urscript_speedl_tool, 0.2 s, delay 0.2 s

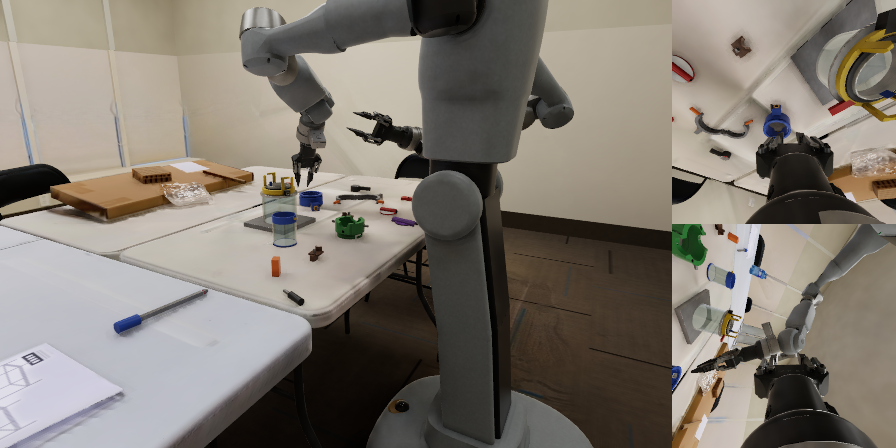R 50 81 1305, -89 -28 -36, 37 -90 -21, 46. L -108 285 1385, -17 87 47, -95 0 -33, 30. Camera 371, 0 29 96, 100 0 0

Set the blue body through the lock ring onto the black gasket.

speedl(in_tool([0.026, -0.018, -0.014, -0.06, 0.03, -0.12]), a=5) # right
rq_move(140) # right
speedl(in_tool([0.000, 0.000, 0.000, 0.00, 0.00, 0.00]), a=5) # left
rq_move(179) # left
